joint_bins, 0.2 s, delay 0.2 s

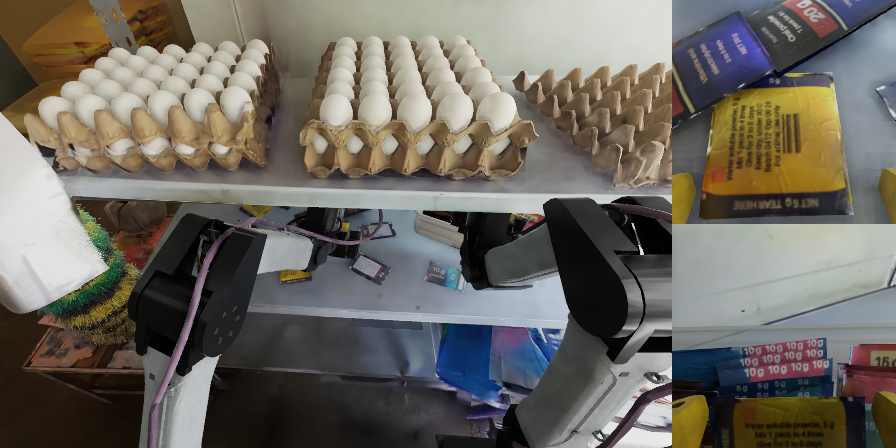R joints 4 104 38 47 29 8, 429 -381 106, 75 -60 -28, -62 -78 2, 84. L joints -18 129 79 7 -7 -6, 497 -32 13, 69 -26 -68, -36 -93 0, 93. Camera -4 5 598, 68 -6 -73, -14 -99 -4

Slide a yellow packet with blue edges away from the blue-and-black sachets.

128 128 128 128 128 128 254 128 128 129 125 129 128 240
